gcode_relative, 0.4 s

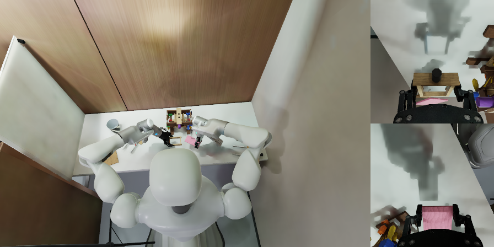R 416 -131 136, 0 3 -100, -85 53 2, 51. L 453 50 132, 0 -50 -86, 100 -1 0, 60. Camera -136 -29 1298, 52 -2 -85, -7 -100 -3

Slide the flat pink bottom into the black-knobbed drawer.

T1 G91 G1 X17.7 Y4.5 Z10.4 A0.1 B-0.2 C16.8 S10.4
T2 G91 G1 X0.3 Y0.1 Z-0.1 A0.0 B0.0 C0.0 S18.7
